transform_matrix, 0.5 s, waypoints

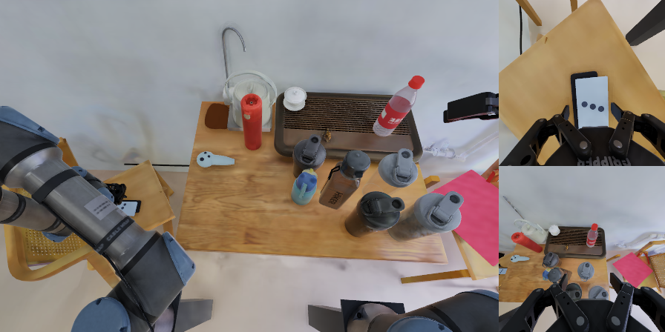R 370 -355 422, 47 0 -88, 3 -100 2, 87. L 408 647 -301, -4 -7 -100, -100 0 4, 87. Camera 81 -1 769, 46 6 -88, 5 -100 -4
right matrix: 0.882 0.026 0.471 0.370 0.030 -1.000 -0.001 -0.355 0.471 0.015 -0.882 0.422; gripper: 0.087
left matrix: 0.006 -0.999 -0.036 0.408 -0.997 -0.004 -0.071 0.647 0.071 0.036 -0.997 -0.301; gripper: 0.087

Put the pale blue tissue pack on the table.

left matrix: 0.005 -0.999 -0.036 0.407 -0.997 -0.003 -0.071 0.647 0.071 0.036 -0.997 -0.311; gripper: 0.080
